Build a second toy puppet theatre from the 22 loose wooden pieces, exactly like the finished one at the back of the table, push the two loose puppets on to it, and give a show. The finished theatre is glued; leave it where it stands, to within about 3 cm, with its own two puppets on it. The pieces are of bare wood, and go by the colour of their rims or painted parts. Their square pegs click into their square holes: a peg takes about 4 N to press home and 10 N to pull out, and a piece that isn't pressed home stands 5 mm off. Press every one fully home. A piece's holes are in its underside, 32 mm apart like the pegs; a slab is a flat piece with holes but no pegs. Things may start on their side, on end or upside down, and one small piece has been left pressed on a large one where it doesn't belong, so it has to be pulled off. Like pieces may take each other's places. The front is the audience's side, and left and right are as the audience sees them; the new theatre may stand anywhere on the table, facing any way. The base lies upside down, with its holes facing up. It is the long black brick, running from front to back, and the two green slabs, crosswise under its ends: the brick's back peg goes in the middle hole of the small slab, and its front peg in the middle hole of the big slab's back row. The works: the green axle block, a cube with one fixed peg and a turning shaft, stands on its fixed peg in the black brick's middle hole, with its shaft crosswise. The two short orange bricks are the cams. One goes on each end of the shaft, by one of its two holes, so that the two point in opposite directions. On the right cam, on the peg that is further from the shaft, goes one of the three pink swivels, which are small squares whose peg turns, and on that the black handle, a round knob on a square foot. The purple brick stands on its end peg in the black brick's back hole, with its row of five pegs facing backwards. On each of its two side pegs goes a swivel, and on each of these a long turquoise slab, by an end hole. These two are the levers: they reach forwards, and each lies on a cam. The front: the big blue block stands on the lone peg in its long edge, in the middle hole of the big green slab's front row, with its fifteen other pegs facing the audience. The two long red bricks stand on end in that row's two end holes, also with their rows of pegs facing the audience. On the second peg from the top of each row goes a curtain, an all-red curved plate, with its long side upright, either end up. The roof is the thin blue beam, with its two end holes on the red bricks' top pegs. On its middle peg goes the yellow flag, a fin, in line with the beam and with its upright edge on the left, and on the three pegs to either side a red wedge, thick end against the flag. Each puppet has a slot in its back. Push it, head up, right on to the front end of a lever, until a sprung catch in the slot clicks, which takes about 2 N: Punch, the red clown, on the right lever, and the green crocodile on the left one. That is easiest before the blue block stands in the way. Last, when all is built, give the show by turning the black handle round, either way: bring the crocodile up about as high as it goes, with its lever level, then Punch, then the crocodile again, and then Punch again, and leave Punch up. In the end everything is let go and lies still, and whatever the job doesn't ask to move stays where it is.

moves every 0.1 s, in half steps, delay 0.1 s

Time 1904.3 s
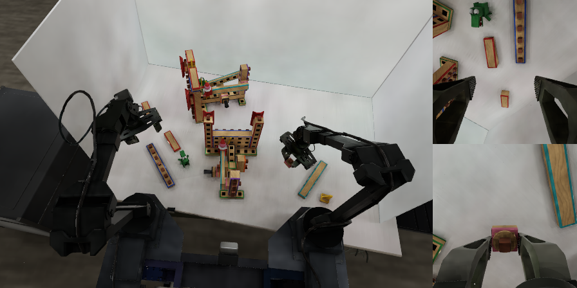C560 R571726359498600498446501584030 L440689367510597523412519457067

R490450537511494502490 L525510494496492493500
R490448537511496502490 L525510494496492493500
R490448535511496502490 L525510494496492493500
R489448533509496502490 L527510494496492493500
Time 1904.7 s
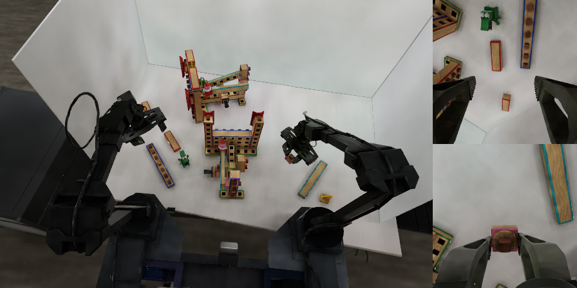C560 R570720360498600498446500584030 L445690367513596523415523452067

R490446537511494502490 L525510494497492495500
R490446535511494502490 L525508494496492493500
R489446533511494502490 L525512494496494493500
R491446533511494502490 L523510495496492493500
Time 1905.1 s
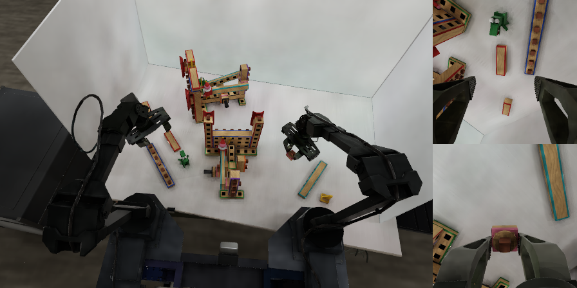C560 R570715361498600498445501584030 L449691366516596523419526447067

R489446531511494504490 L525510492494492493500
R488444527511494504490 L524512490494492493500
R490444529511496502490 L524512490494492493500
R492444527511496502490 L523510493497494495500
